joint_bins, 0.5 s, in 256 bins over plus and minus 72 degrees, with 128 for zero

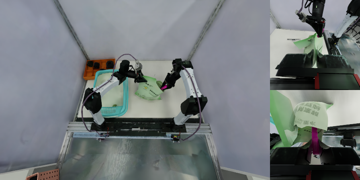R joints 5 96 100 -91 -23 35, 262 -200 245, 2 40 -92, -49 -80 -36, 21. L joints -32 102 83 1 64 7, 312 -66 280, -12 -98 -13, -98 10 16, 10. Camera -162 -7 970, 49 3 -87, 2 -100 -3

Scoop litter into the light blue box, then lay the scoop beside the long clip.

128 128 127 129 128 129 0 128 128 128 128 128 128 1
